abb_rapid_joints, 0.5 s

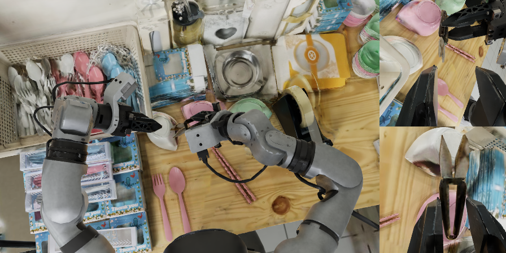R joints -67 -55 52 -18 14 36 44, 327 -33 83, 36 54 -76, 85 15 51, 24. L joints -107 49 -84 44 -72 71 -75, 325 62 152, -9 -78 -62, -57 -47 67, 37. Camera 106 23 907, 25 -5 -97, -18 -98 0
T_ROB_R: MoveAbsJ [-67.5,-55.5,52.1,-18.4,14.1,35.5,44.3], vmax, fine, tool0;
T_ROB_R: g_MoveTo 24.1;
T_ROB_L: MoveAbsJ [-106.9,48.6,-84.3,44.5,-72.5,71.0,-74.5], vmax, fine, tool0;
T_ROB_L: g_MoveTo 37.3;

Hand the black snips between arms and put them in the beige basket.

T_ROB_R: MoveAbsJ [-63.3,-57.0,48.1,-18.7,14.1,29.3,39.0], vmax, fine, tool0;
T_ROB_R: g_MoveTo 19.8;
T_ROB_L: MoveAbsJ [-103.9,44.2,-83.1,49.7,-75.2,73.7,-71.5], vmax, fine, tool0;
T_ROB_L: g_MoveTo 37.9;
